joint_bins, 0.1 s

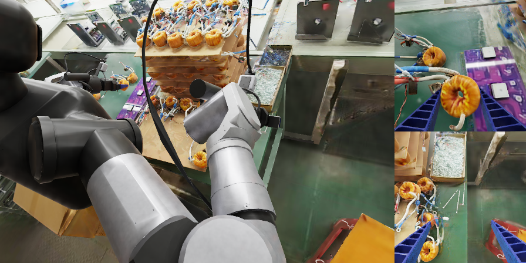R joints 46 -79 -33 -145 -53 51 -48, 292 -371 199, 58 2 -81, 3 -100 0, 103. L joints 0 74 -19 -104 38 27 54, 431 417 96, 71 -5 -70, -8 -100 -2, 61. Camera -40 -526 746, 36 47 -81, 39 -86 -33

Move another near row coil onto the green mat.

128 128 128 128 128 128 128 255 131 120 133 140 117 129 115 50
